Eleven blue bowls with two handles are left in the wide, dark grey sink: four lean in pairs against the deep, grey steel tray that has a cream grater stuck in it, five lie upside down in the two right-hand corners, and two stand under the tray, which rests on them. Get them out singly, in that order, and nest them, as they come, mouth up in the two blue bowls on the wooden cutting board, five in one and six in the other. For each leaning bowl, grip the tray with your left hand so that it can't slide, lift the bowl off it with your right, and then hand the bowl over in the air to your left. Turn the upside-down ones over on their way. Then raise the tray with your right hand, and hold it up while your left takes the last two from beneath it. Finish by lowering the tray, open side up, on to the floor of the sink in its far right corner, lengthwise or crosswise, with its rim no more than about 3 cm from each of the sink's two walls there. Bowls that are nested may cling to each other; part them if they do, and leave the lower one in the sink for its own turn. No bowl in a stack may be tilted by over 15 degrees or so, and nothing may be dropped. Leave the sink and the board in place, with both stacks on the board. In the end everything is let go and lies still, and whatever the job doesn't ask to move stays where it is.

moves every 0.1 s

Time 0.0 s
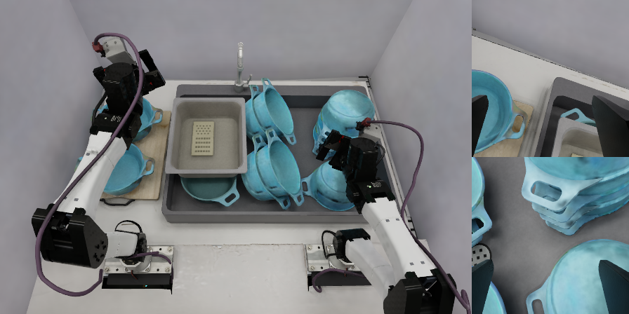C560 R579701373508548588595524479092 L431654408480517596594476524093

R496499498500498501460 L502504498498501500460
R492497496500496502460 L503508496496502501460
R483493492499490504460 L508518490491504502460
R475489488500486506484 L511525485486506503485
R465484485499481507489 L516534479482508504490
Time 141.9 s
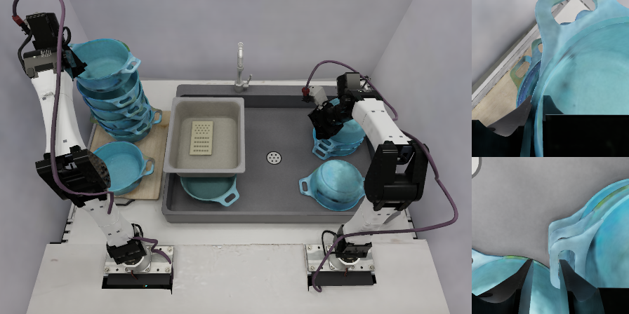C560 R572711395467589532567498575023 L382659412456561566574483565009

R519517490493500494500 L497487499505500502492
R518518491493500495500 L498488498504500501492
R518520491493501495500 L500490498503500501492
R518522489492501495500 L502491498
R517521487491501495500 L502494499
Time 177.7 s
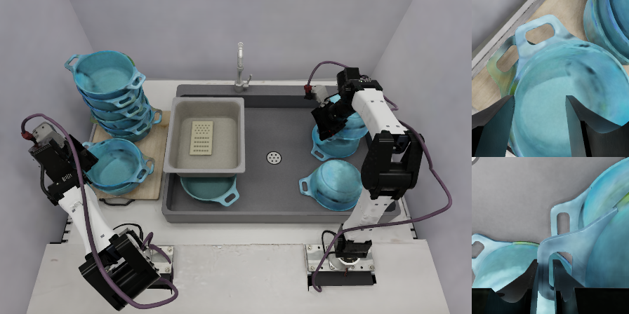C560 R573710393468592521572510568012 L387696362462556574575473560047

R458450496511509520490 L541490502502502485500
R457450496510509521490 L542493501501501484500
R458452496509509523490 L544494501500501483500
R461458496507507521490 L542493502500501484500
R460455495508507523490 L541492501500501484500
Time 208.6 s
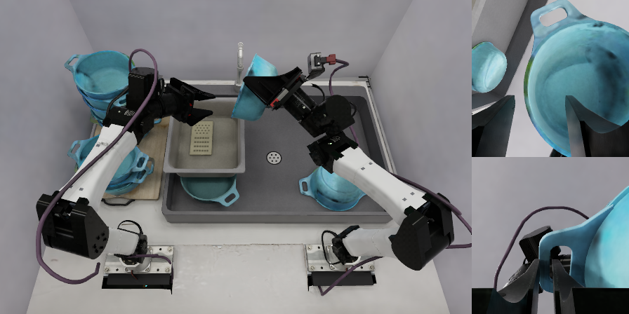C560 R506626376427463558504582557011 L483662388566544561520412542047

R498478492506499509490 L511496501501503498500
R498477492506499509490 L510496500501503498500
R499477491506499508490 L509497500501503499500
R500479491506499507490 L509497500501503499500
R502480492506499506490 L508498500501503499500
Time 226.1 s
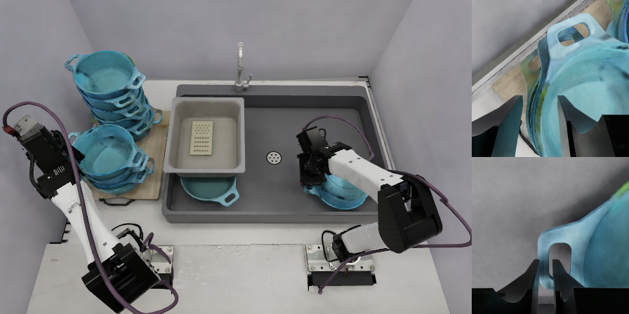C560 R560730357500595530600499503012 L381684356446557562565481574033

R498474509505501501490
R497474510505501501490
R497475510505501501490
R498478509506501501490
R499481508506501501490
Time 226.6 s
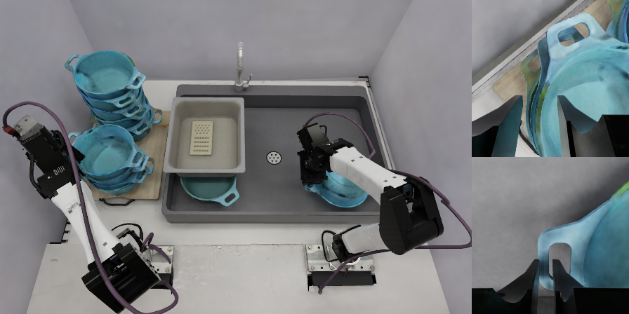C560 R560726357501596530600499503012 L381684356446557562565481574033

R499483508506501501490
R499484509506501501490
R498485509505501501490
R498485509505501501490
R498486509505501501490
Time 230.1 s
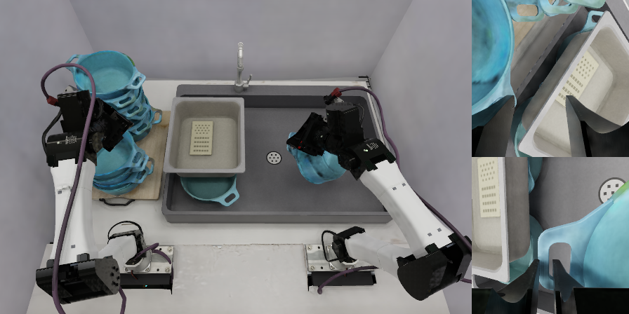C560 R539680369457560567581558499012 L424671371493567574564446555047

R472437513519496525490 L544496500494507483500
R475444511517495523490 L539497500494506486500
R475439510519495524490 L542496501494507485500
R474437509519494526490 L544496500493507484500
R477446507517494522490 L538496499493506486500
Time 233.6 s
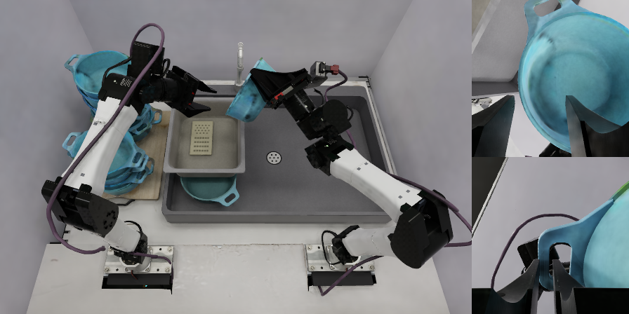C560 R510624381439461569488590541012 L482656386558564551536424554047

R499474484510496505490 L499503497
R499479486509496504490 L499503498
R499486489506497503490 L499502498
R500493493504498502490 L499502499
R500498497
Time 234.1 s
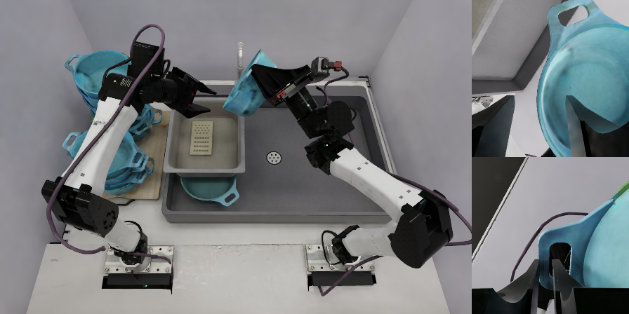C560 R510618377439452563482586548012 L482656385558565550536425555047

hold
R500503502
R500505503
R500505503
R500505503
R500504502
R500504502
R500504502
R500504502
R500504502
R500504502
R500504502
R500504502
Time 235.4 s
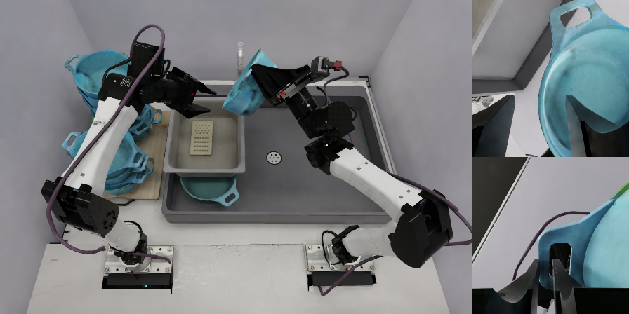C560 R510618377439452563482586549012 L482656385558565550536425555047

R500503502
R500502501
R500502501
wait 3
L503502500
L507503501
L514507501
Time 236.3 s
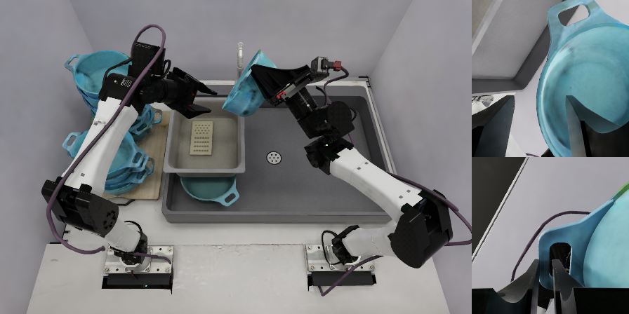C560 R510618377439452563482586548012 L483656385558565550537425555047

L521511502501501500500
L527516504
L529520506
L527518509501498501500
L523516510502497501500
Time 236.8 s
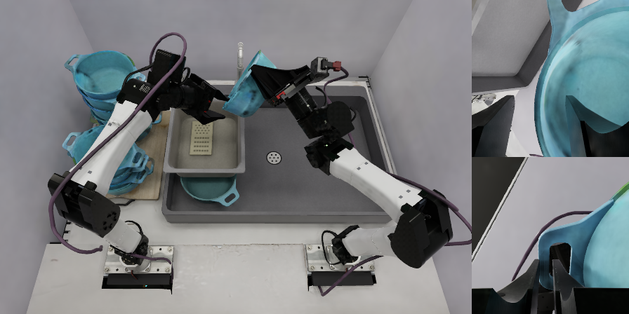C560 R510618377439452563483586548012 L493661383560565547540425553047

L516511510502496500500
L510509509502496500500
L505507508501497500500
L503505508501497500500
L502506506
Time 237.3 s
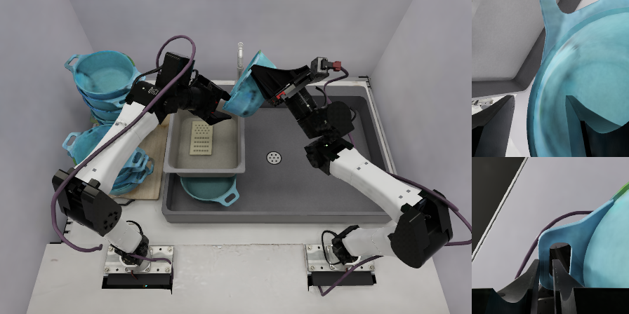C560 R510618377439452563483586548012 L497662384559564549539424552047

L501506506
L501506505
L501506504
L501506504
L501504503
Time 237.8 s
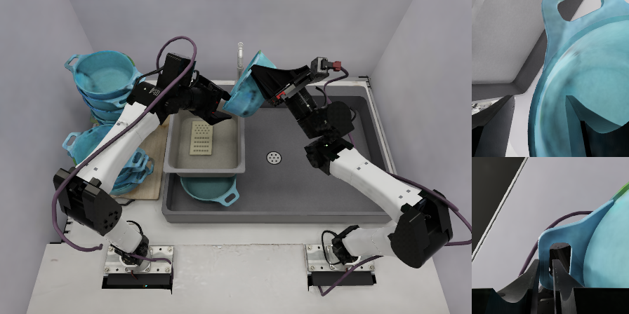C560 R510618377439452563483586548012 L497664385558564550538424553047

L501502502500499500460
L500500500500500500460
L500499499500500500464
L499500499500500500491
R498499497 L499500499499500500492
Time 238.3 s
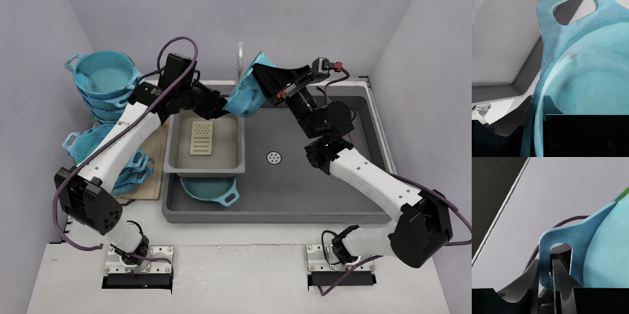C560 R510618378441453565482586547012 L497664386558564550538424553009

R498500496 L499500499499500500492
R498500496
R498500496
R498500496
R498500496
R498500496501498499514
R498500497501498499511
R498500497501498499510
R499501500 L500498501
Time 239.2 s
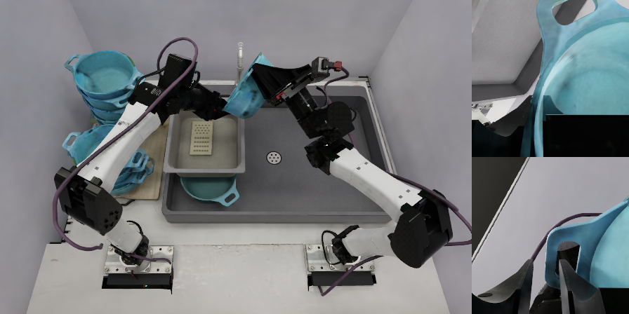C560 R510618377439452563482586548023 L497665385558565549539425554009

L501497501
L501497501
L501497501
L500497501
R501502499 L500497501
R503503497 L501497501
R509508490499500499518 L501497501
R515514484499500499518 L501497501
R520523478497500496514 L496496501502499501492
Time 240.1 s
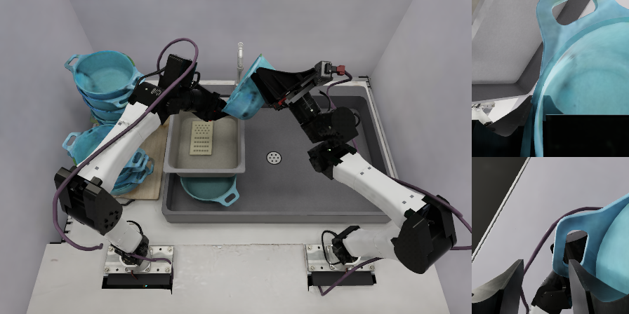C560 R512619372438451561482585550040 L497665385557566549539426555009

R522531479495501494500 L492495500503498501492
R518527492494504495500 L493495499503499501492
R516534498490506490500 L480495493504499504492
R514543503486507485500 L467495488505498508492
R512545509485508485500 L467494487505498507492
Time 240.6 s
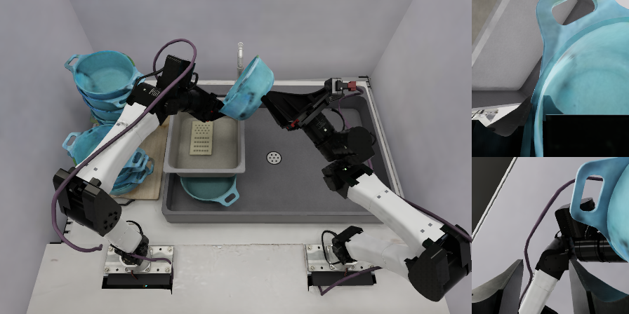C560 R518625361433455559486586549040 L492667385552569551541428556009

R511545511485508484500 L460492483507497509492
R508547514485508483500 L457491481508498510492
R507553516483508480500 L452496478508497513492
R506547515485508483500 L460497482506498511492
R507546514486508483500 L460499481506498511492
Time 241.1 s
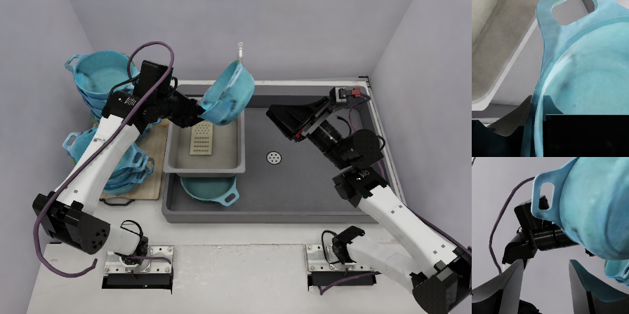C560 R520633359428471563500591542040 L478664380541570558545429554009

R507545514486508482500 L459500481505499512492
R508547514486509481500 L453503479505498514492
R509539514488509484500 L461501481505498512492
R509535514489508484500 L461500479506498512492
R509532514490508483500 L460501478505498512492
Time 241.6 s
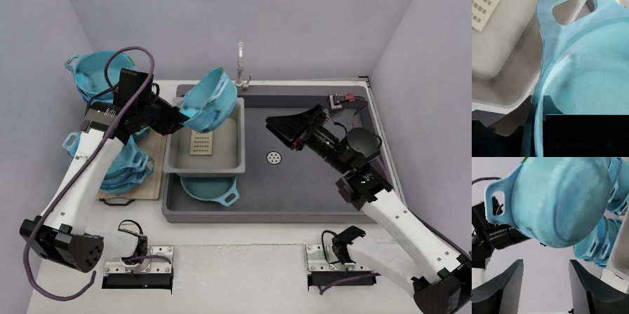C560 R520645359425490566516593532040 L465664374530571563551432553009

R509532514490508481500 L453503478505497514492
R509526513492508484500 L461503482504498512492
R508529515491507483500 L462503481504499513492
R507533517490507482500 L462505480504499513492
R507535518489507480500 L455506479504498515492
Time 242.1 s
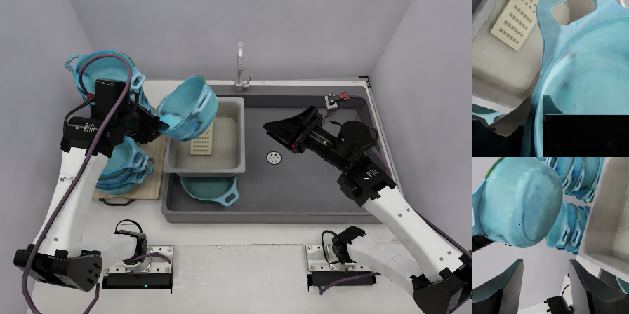C560 R520652360425507566531592526040 L450664369516571568556436553009

R507529516491507483500 L463505481503498512492
R508529516491507483500 L463503482503499513492
R507530518492507482500 L463504483503499514492
R506532521491508480500 L456507482502498516492
R507528519493508483500 L465506484502499513492
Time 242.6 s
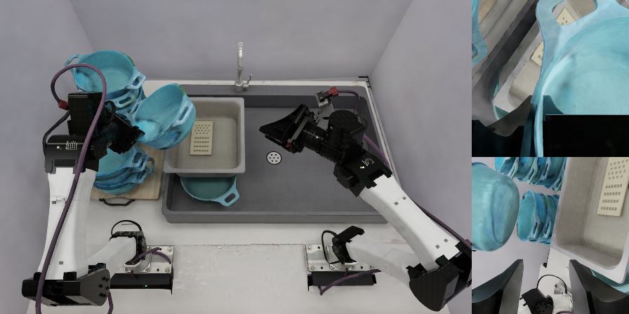C560 R519660363427524564545587518040 L434665363501569572561443555009

R506529518493507482500 L465505485502499514492
R506530518493506481500 L464505487501499514492
R503531521492506479500 L457506487501498516492
R504527518493506482500 L466505490501499513492
R505530517493506481500 L468504491501501513492
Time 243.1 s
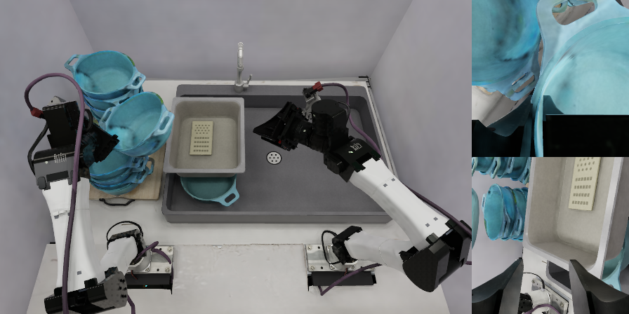C560 R516668367432540561558580512040 L419666358484568571564452560009

R505530518493506481500 L468502494501502514492
R503531522493505479500 L459501496502500516492
R504528519494505481500 L468500499503501513492
R505530519494505481500 L468499503503502514492
R505529518494505480500 L466497506503502515492
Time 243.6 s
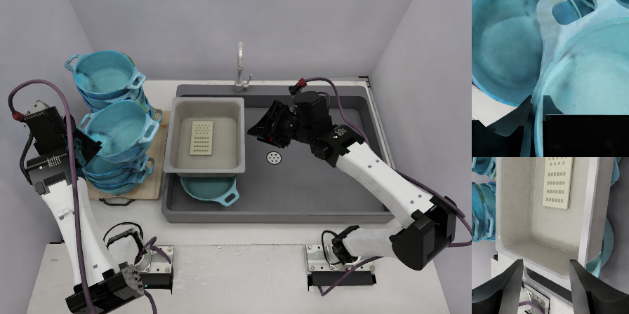C560 R513676372438554557570571508040 L405668355470567568566463565009

R502530522494504479500 L458497508503501516492
R504527518495504481500 L466497508502501514492
R505530518494504480500 L465501511501501514492
R506530517494504480500 L466503513501501514492
R503527520495503480500 L462504512501499514492
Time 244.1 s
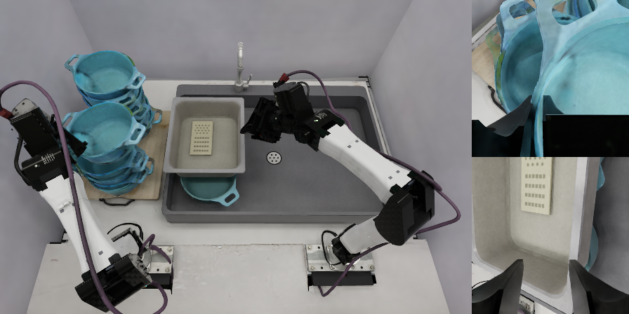C560 R509683378445566552579561505040 L392670356459563566568473568009

R507525515496504482500 L469502509501499512492
R509526512496504483500 L475502509502500511492
R511523511496504484500 L480502508502500510492
R509521513497504485500 L481504507502500509492
R509522512497503485500 L482504505502499508492
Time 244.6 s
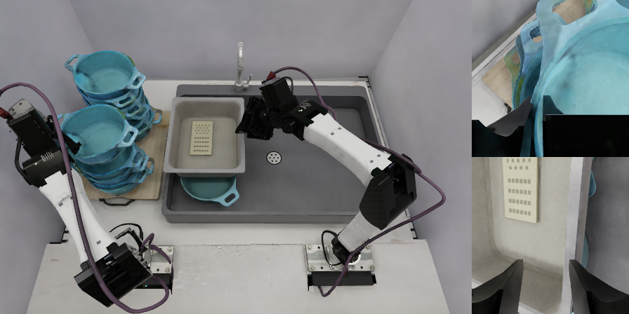C560 R506689381452573548585553504040 L385674358453561564569479569009

R511520508497504486500 L485501505502499507492
R512517506498504487500 L488501504502500506492
R513515507499504488500 L491500504502500505492
R513516507499504489500 L493502503502501504492
R512517508499504489500 L494503502502500504492
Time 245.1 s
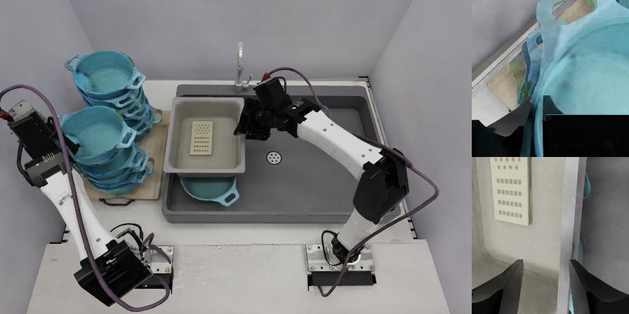C560 R505692382454576546587550504040 L383675358451559564569481570009

R512518508499504489500 L494503502502501504492
R512514507499504489500 L495500502502501504492
R513511507500504490500 L495496502502501504492
R513507506500504491500 L495494502503501504492
R514507505500504491500 L495494502503501504492
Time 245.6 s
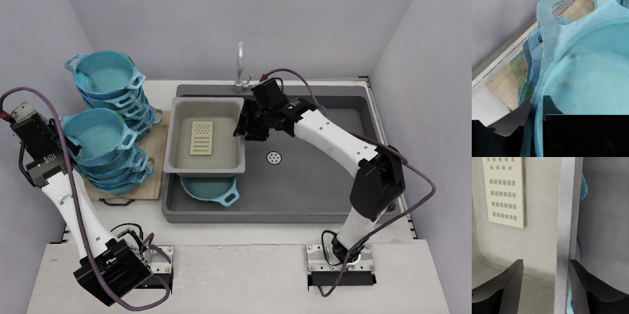C560 R504695383456578545588548503040 L383678358451560563569482570009

R514507505500504491500 L495494502503501504492
R514508505500504491500 L496494502503501504492
R513508505500504492500 L497495501502501503492
R511508503500503493500 L499496501
R508505502500502495500 L500497501
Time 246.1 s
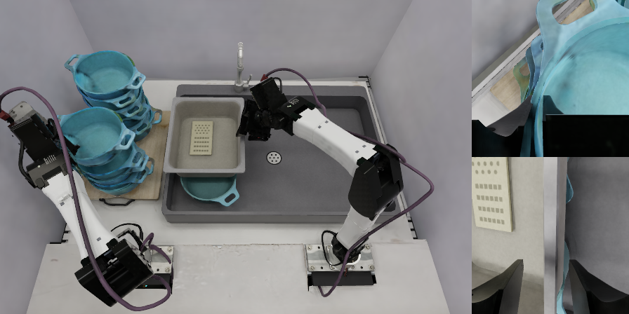C560 R507696384462581545591542501040 L382676359450557564569483570009

R505501502 L501498501
R501499502
hold
hold
hold
R497502502 L502504500501500499492
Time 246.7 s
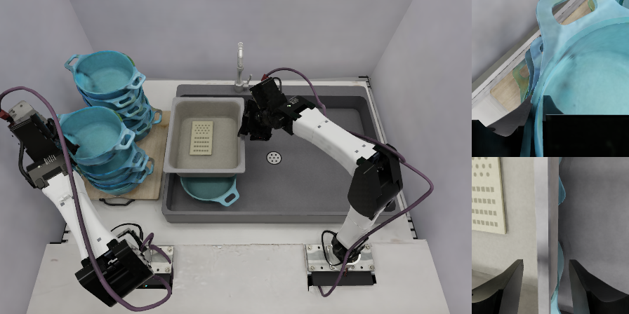C560 R508697384464581546592540501040 L382676359450557565570483569009

R496505504 L503507500
R492511507 L503515500503500499492
R489515511 L503519500503500499492
R486518514 L503522502504500499492
R485518516502500503500 L501520503504499499492
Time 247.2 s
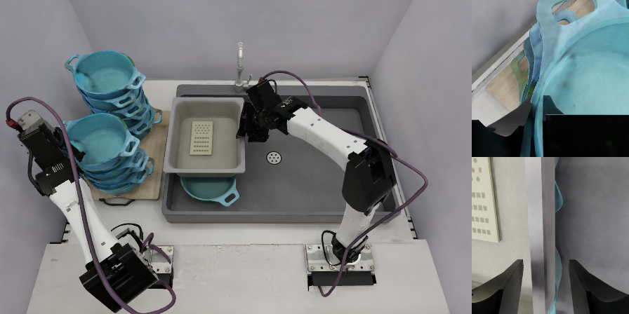C560 R506703386466583544592538500040 L383684358451557566571482568009

R486514515503500503500 L499514504504499500492
R488509513503500503500 L498509504504498500492
R491504509503500503500 L499507503503499500492
R493501506503500503500 L499507503503499499492
R494499504502500502500 L499507502
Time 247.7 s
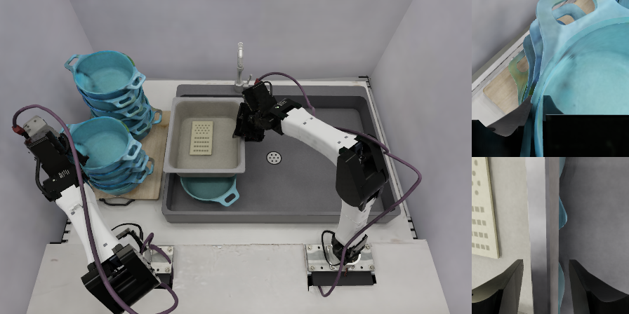C560 R504706389465582545592539500040 L383688358450555567571481568009

R495499503 L500508502
R496499502 L500507502
R496499501 L501506501
R496498501502500502460 L501505501
R497498501501500502460 L501505501
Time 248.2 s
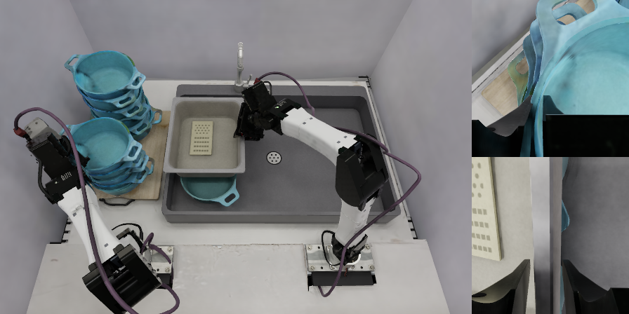C560 R503706390464581546592540501021 L383689359450554568571481568009

R498499500501500501472 L500505501
R499500500500501501488 L500505501
R499500500500501501488 L501505501
R499500500500501501488 L501505501
R499499500 L501505500500499498525
R499498500 L501505500499499498525
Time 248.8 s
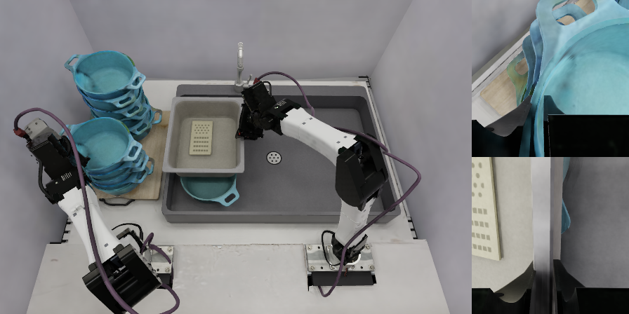C560 R503706390464581546592540501013 L383689359450553568570479568021

R500494500 L501504500499499498523
R500489500 L501505498
R502478500 L500502497497500500500
R503467500 L500498496497500500500
R505455499 L498486494497500500500
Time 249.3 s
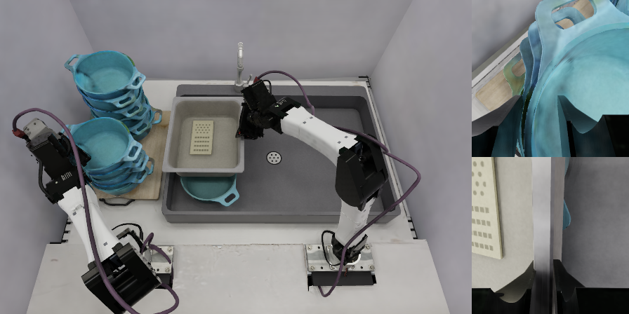C560 R504704389466582546592538500013 L383690360450553569569477568033

R506447500 L497474492497500501500
R504446502502499504490 L495462491
R501445504503499506490 L494455490
R498454506504499507490 L497467490497501501500
R496462505504499507490 L500481490495502500500
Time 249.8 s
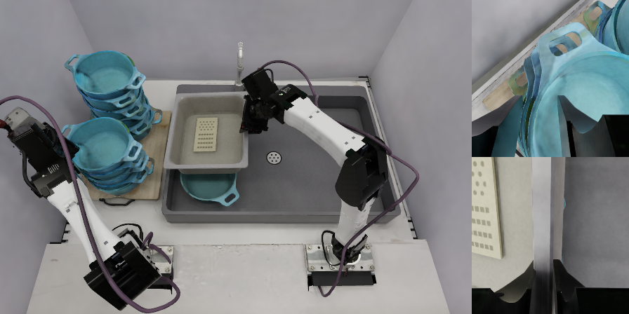C560 R506695388470585544594534499013 L380676359448550569568476569033

R495468506504499508490 L503493491494503499500
R494471507505499508490 L503497491494503499500
R493470508505499508490 L501496493495502501500
R492469510506499509490 L501495494496502502500
R492469511506499509490 L501494495497502502500
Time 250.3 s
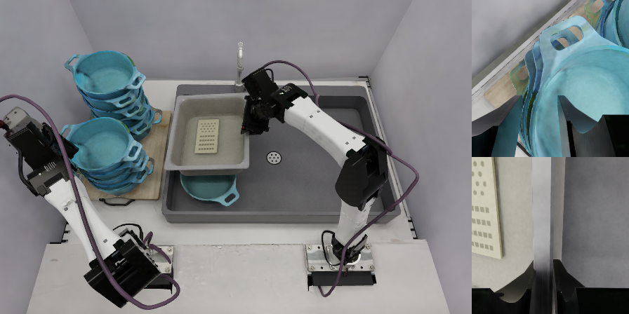C560 R507695386471586542595532498013 L380677358450554568568476569033

R491469511507499509490 L501493495497502502500
R491471510506499509490 L501493495497501502500
R492478507505498508490 L500494496498501502500
R493485503503498506490 L500497496
R494490501502498505490 L500501497
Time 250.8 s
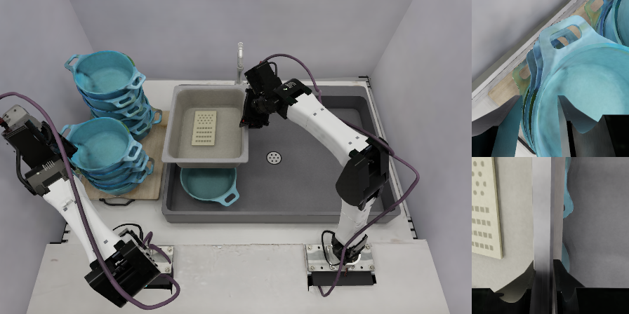C560 R506690389467583545593537500013 L381675357450554568570478568033

R496491500502499503490 L500501498
R497492500502499502490
R499493500
R500493500 L499498500
R500494500 L499498500
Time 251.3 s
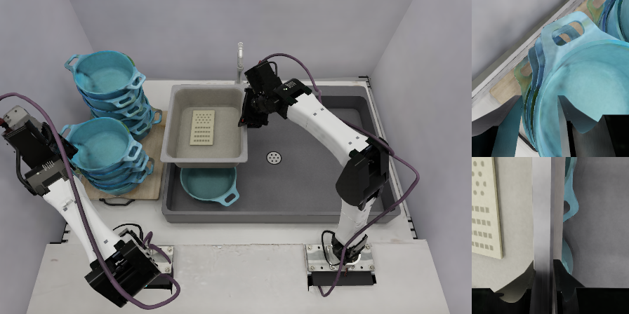C560 R505690389465582545592539501013 L381676357450555567570479569033

R501494500 L499498500
R501495500 L499498501
R501496500 L500498501
L500498501
hold
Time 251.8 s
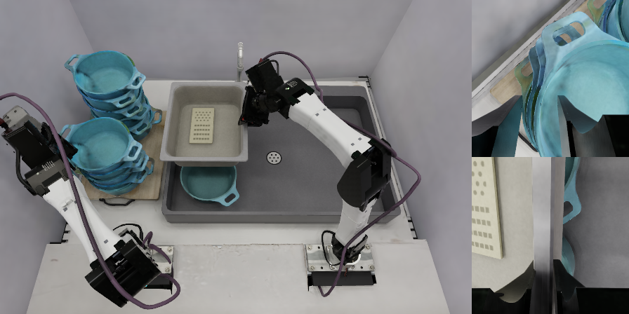C560 R505687389464581546592540502013 L381676356450555567569479569033

R500503500
R500503500
R501503500
R501503500
R501503500
R500503499
R505499497500503500490 L506496500500500500514
R510496494500505500490 L512494499500500499514
R522488489499510501490 L525491496499500496510
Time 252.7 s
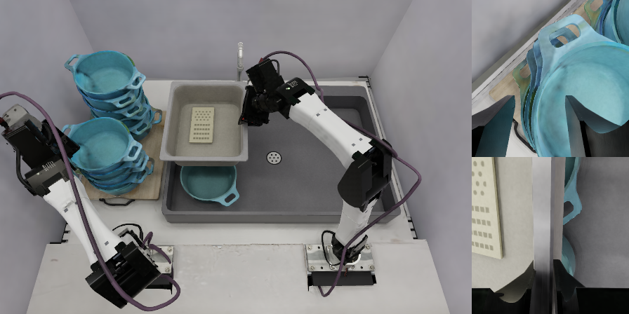C560 R505686389463580547591541502013 L382673357450553568570479568047

R533482483499516501490 L538491493498500493500
R532488483498515500490 L534497491497499492500
R538491482496518499490 L536502488495498491500
R540497482495520498490 L536507485493496490500
R543502481493522497490 L539509485491496489500
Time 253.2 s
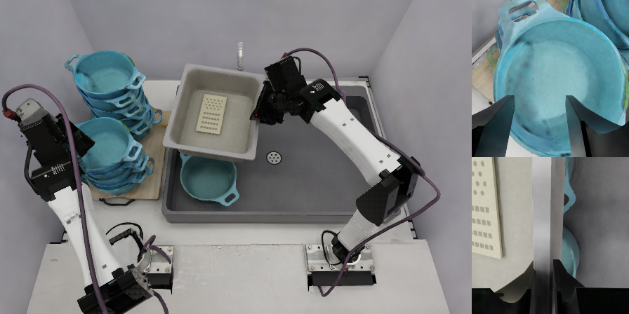C560 R515674384466576555588546490013 L396667357456554571572474564047

R548503480492524496490 L542509485491496490500
R550500482493526497490 L538512482491494491500
R545502485493524497490 L531515482491493493500
R547504487493526497490 L529519481490492494500
R549507487493527496490 L527520482490491495500
